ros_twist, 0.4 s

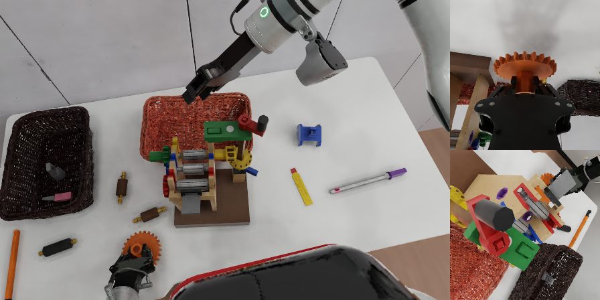R 428 14 379, 1 67 -74, -49 65 58, 34. L 255 207 76, 70 -8 -71, 3 100 -8, 25. Camera 112 38 792, 44 -10 -89, -21 -98 0

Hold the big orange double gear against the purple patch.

right_twist: {linear: {x: 0.003, y: -0.003, z: 0.000}, angular: {x: 0.00, y: 0.00, z: 0.00}}
right_gripper: {position: 0.035}
left_twist: {linear: {x: 0.054, y: -0.013, z: 0.041}, angular: {x: -0.68, y: 0.20, z: 0.06}}
left_gripper: {position: 0.000}
